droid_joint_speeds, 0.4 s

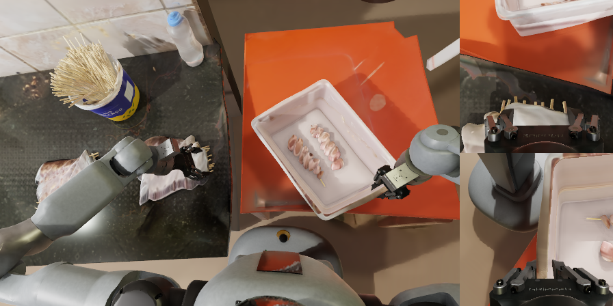R joints -128 -23 66 121 12 -8 -61, 266 -267 36, -16 15 -97, 84 54 -5, 22. L joints 160 3 -96 -118 -44 33 35, 352 244 34, 18 -44 -88, -92 -39 0, 75. Camera 137 -8 973, 25 18 -95, 5 -98 -17

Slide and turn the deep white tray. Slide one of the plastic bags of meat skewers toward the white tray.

[0.04, -0.14, -0.01, -0.38, -0.24, 0.68, -0.11, 1.00, 0.05, -0.17, 0.05, -0.29, 0.23, -0.11, 0.05, 0.67]
